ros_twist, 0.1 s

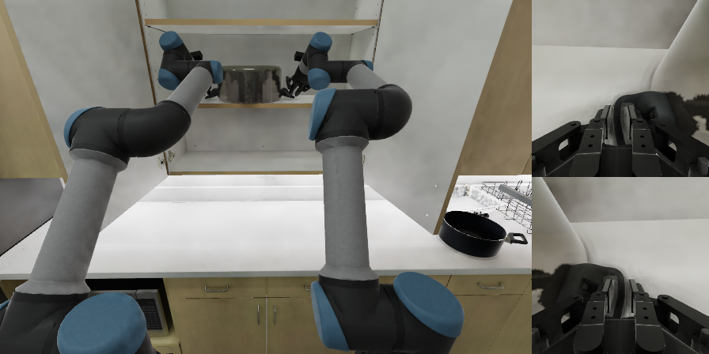R 895 -195 681, 72 18 -67, 9 -98 -16, 20. L 924 216 683, 69 -27 -67, -22 -96 16, 19. Camera -300 39 800, 91 -8 -41, -8 -100 0

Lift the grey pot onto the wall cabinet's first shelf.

right_twist: {linear: {x: -0.013, y: -0.002, z: 0.039}, angular: {x: 0.00, y: 0.00, z: 0.00}}
right_gripper: {position: 0.025}
left_twist: {linear: {x: -0.008, y: 0.004, z: 0.040}, angular: {x: 0.00, y: 0.00, z: 0.00}}
left_gripper: {position: 0.025}
